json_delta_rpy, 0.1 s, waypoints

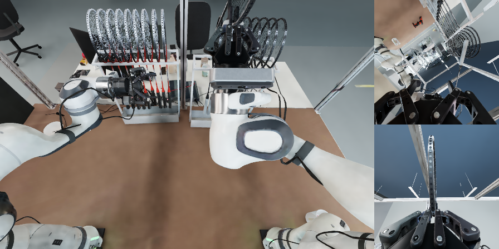R 425 -99 962, 73 0 68, 0 -100 0, 10. L 516 121 665, 3 -100 6, 83 5 55, 88. Camera 6 8 1116, 58 -2 -81, 1 -100 3

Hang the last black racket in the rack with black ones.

{"right": {"position": {"x": 19.3, "y": -0.3, "z": -18.4}, "rotation": {"roll": 0.2, "pitch": -0.3, "yaw": -0.3}, "grip": 0.00}, "left": {"rotation": {"roll": 0.4, "pitch": -0.1, "yaw": 0.0}}}
